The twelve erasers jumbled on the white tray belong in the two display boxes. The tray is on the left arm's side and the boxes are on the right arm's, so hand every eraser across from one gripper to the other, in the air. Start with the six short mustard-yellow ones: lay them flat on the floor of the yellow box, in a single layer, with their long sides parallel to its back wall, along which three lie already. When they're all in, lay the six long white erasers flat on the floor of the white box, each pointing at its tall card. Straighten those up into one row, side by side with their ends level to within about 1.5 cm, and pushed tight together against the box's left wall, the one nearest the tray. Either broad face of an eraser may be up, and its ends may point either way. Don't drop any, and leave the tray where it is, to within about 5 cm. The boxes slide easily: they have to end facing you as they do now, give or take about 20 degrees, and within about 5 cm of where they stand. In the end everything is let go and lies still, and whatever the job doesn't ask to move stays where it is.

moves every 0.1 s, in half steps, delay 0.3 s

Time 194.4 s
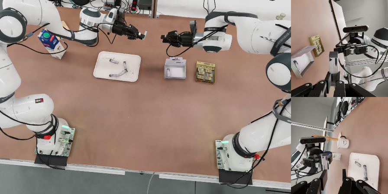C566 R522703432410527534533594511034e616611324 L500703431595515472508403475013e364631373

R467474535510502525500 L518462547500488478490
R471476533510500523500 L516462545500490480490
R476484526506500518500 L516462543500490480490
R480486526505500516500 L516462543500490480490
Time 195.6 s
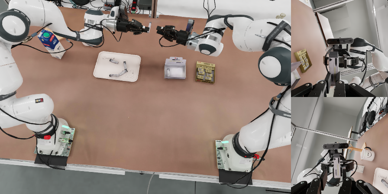C566 R516694439408501539511597524034e615616332 L505697438597501477495403475013e363638378

R489496513 L497500492
R489496513 L497502492
R491500511 L495502492
R493502509 L495502492
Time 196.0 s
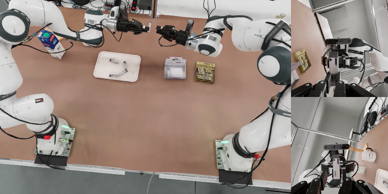C566 R515694439408499539509597524034e615617333 L505696438597500477494403475013e363638379

R496504504 L495502492
L495502492
L495502492
R500498496 L495502492
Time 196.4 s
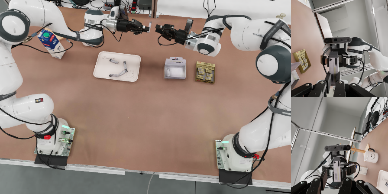C566 R514694441408497539507597524034e615618335 L505696438597500477494403475013e363638379

R502496496 L495504492
R502498496 L495504494
R502498496 L496504496
R502498496 L496504498
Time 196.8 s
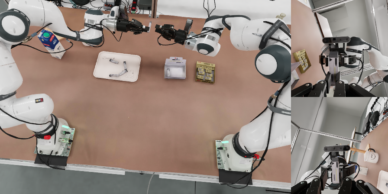C566 R514694441408496539506597524034e615619336 L505696437597500477494403475013e363638378

R502498496
R502498496
R502498496
R502498496
